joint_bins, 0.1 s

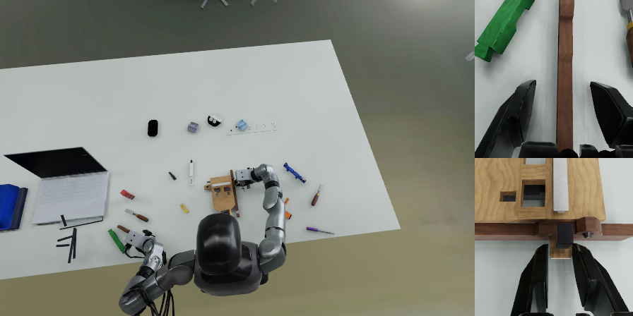R joints -78 -26 106 77 72 -30 72, 328 -58 20, -5 70 -71, 100 7 0, 20. L joints 42 66 1 -26 -96 -23 51, 113 388 14, 35 62 -71, 87 -49 0, 51. Camera 24 -35 1083, 38 -3 -93, -7 -100 0

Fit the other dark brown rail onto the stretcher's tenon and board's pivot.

128 128 129 128 129 128 128 0 128 128 128 128 128 128 128 150
